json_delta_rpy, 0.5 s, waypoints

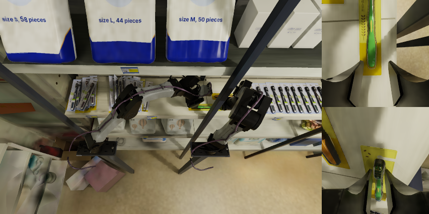R 266 -408 19, 23 1 -97, -97 1 -23, 20. L 260 -249 69, -2 -74 -68, -100 1 2, 42. Camera -197 -26 898, 46 -1 -89, 1 -100 2

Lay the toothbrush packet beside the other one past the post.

{"right": {"position": {"x": 0.1, "y": 0.0, "z": -0.3}, "rotation": {"roll": 0.0, "pitch": -0.5, "yaw": 0.1}, "grip": 0.00}, "left": {"position": {"x": 2.6, "y": -1.3, "z": 11.6}, "rotation": {"roll": -1.3, "pitch": -1.0, "yaw": 0.3}}}
